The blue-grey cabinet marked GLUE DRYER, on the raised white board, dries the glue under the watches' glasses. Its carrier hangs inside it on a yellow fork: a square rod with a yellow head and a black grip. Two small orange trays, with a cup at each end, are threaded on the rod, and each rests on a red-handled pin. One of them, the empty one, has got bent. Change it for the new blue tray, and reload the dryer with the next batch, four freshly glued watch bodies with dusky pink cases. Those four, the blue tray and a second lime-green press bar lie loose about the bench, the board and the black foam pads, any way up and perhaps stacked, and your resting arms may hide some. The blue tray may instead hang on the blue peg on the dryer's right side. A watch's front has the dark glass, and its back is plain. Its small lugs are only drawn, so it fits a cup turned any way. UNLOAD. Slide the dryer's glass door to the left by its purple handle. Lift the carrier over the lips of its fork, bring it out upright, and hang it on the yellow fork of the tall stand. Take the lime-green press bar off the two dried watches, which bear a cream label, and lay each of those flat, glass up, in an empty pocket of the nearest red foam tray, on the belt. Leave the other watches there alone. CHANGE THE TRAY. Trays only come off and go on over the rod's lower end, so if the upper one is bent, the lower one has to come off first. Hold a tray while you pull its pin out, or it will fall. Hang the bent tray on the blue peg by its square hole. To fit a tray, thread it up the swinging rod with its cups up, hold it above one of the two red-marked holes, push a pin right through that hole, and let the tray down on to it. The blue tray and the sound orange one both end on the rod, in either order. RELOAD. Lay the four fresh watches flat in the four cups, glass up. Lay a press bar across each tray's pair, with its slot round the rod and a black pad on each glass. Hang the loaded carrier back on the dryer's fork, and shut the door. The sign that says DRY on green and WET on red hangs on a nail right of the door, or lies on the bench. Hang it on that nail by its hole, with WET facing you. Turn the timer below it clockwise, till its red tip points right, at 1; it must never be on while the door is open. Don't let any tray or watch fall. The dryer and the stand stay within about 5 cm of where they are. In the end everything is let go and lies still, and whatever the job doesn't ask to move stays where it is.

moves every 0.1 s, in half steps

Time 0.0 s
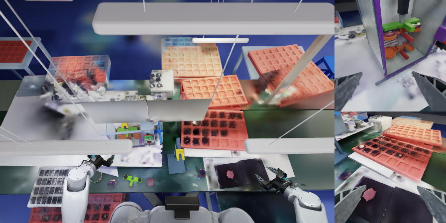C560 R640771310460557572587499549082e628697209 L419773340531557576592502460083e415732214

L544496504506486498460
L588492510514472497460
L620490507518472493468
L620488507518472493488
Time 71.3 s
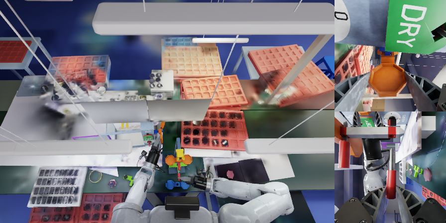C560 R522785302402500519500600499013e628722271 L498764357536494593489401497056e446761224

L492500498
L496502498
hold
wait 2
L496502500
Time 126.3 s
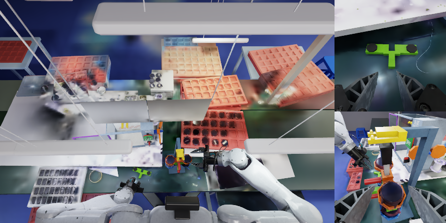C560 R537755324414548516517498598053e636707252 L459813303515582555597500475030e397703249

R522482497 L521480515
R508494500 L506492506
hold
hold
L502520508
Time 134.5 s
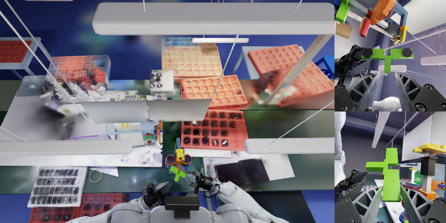C560 R526758302407477529531494595026e628730235 L511755290573450547438423514025e409737238

hold
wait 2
R505496514495492476490 L479488517529498517500
R513494529488484453490 L458476536561494533500
R519488533491478444490 L446468552574492539500
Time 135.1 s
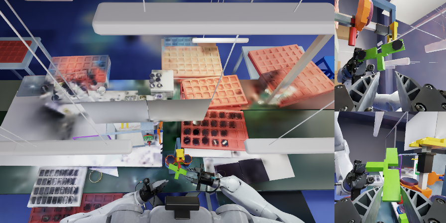C560 R527758306403499523523496597026e633722239 L506752294580450535450414491025e406732242

R517494529493476442490 L448470550572492539500
R517492531494476448490 L452472550570492539500
R516490535496478452490 L458474550570492539500
R514488539498480458490 L472476549572494539521e485462515
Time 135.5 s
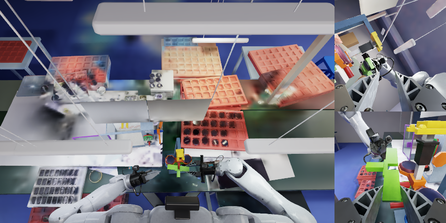C560 R531759310408538504504499600026e635716248 L497748303591462516477420444030e401722248

R510486539500480464490 L482480549572494539521e489470512
R506488536499484470490 L494482552570492537510
R502488534501486474490e479532565 L504486550572492539500
R499490522503492486490 L514484549572492537500
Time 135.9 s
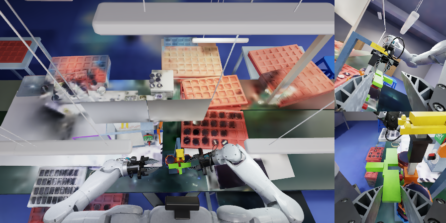C560 R533758315419557492492502600026e631724257 L497747313599486507500456410045e399717251

R497490514 L518482547570494537500
R502500504 L518484541563496533500
R502502504 L516482537557496529500
R502502502 L509486518531498513500
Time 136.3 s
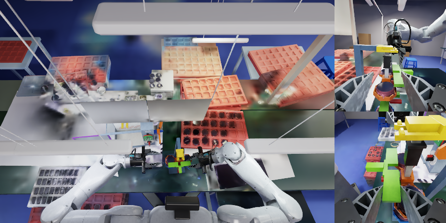C560 R533758316419558492491501600026e631724259 L500745321599505509509497400045e399714253

L504488504510500502500
hold
Le502508496
Le502508496
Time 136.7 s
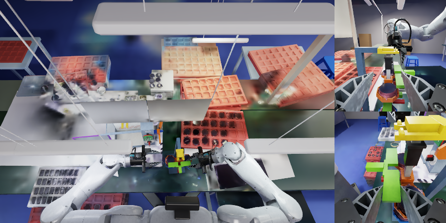C560 R533758316419558492491501600026e631724259 L500745321599506509509500400045e399714252

L502496498
hold
hold
hold
hold
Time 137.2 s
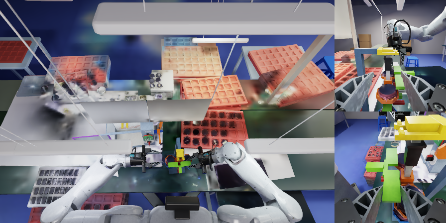C560 R533758316419558492491501600026e631724259 L500744321599506509509500400045e399714252

hold
hold
R500502510502500502490
R499506518
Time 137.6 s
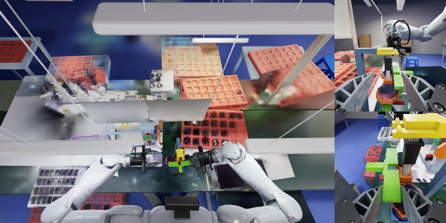C560 R533758317419558493492500600026e630725259 L500744321599506509509500400045e399714252

R497504524
R495498524
R495496524
R495498524
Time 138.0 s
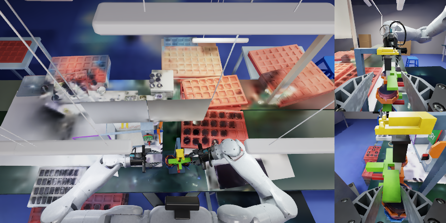C560 R533759322419558493491500600026e628728262 L500744321599506509509500400045e399714252

R495500518
R495500514500500504490
R498502508
R498504504500500506490
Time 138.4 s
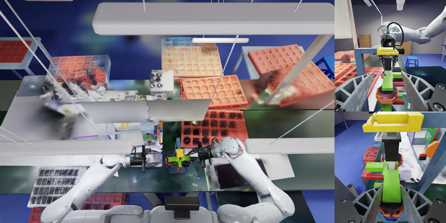C560 R532760324418556493492500600026e627729264 L500744321599506509509500400045e399714252

R498504500
R498506500498500504490
R498502500500500504514
R498500500500500502514
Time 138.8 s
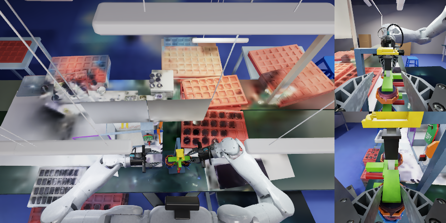C560 R532761324416554493492500600032e627730263 L500744321599506509509500400045e399714252

R498498500500500500511
hold
hold
hold
R518492501 L540510504
